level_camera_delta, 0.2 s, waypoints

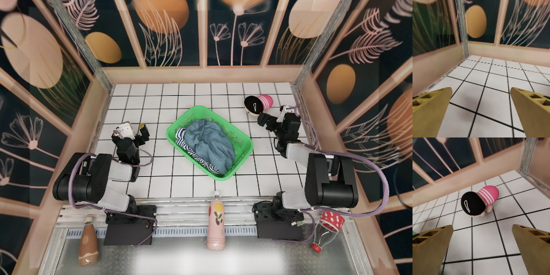R 311 720 519, -4 44 90, 95 29 -10, 93. L -350 724 459, -30 17 94, 95 -4 31, 93. Camera 849, 0 87 50, 100 0 0

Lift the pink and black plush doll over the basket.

R507520533462517523500
